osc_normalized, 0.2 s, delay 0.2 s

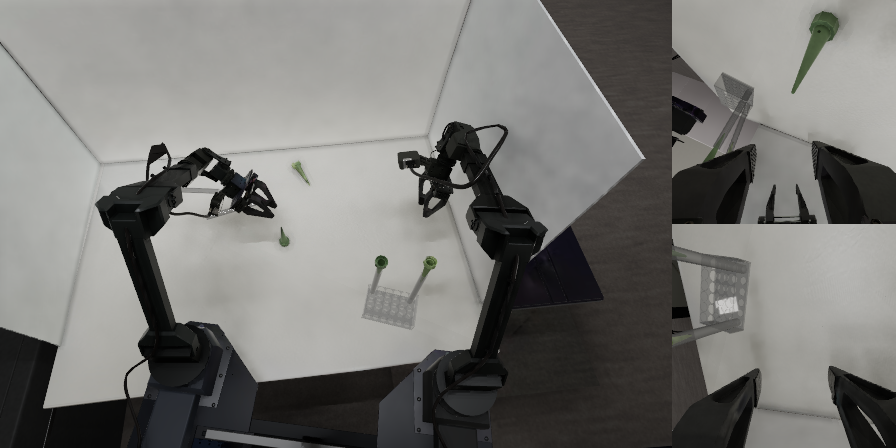R 415 -225 179, -43 20 -88, 90 3 -43, 51. L 383 173 159, -24 -76 -60, 91 4 -41, 41. Camera -107 -23 990, 48 3 -87, 9 -100 2

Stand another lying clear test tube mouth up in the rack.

[0.000, 0.000, 0.000, 0.000, 0.000, 0.000, -0.53, 0.110, 0.276, -0.160, 0.292, -0.102, 0.100, -0.24]
